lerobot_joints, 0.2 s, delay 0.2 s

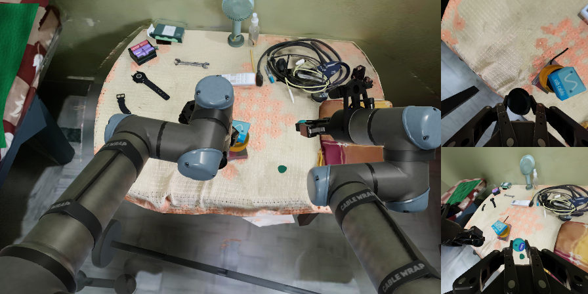R joints -81 -101 -115 -21 117 -7, 605 -163 202, 41 52 -75, 48 -82 -31, 31. L joints -97 -105 -105 -60 90 -53, 530 58 109, 0 0 -100, 72 -69 0, 54. Camera 149 11 948, 45 4 -89, 9 -100 0
{"right_j1.pos": -80.7, "right_j2.pos": -101.0, "right_j3.pos": -115.1, "right_j4.pos": -21.2, "right_j5.pos": 116.6, "right_j6.pos": -7.3, "right_grip.pos": 36, "left_j1.pos": -96.8, "left_j2.pos": -105.0, "left_j3.pos": -104.9, "left_j4.pos": -60.4, "left_j5.pos": 90.2, "left_j6.pos": -53.0, "left_grip.pos": 62}

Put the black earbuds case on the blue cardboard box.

{"right_j1.pos": -80.7, "right_j2.pos": -101.0, "right_j3.pos": -115.1, "right_j4.pos": -21.2, "right_j5.pos": 116.6, "right_j6.pos": -7.3, "right_grip.pos": 0, "left_j1.pos": -99.8, "left_j2.pos": -116.4, "left_j3.pos": -81.8, "left_j4.pos": -72.0, "left_j5.pos": 90.3, "left_j6.pos": -21.4, "left_grip.pos": 16}
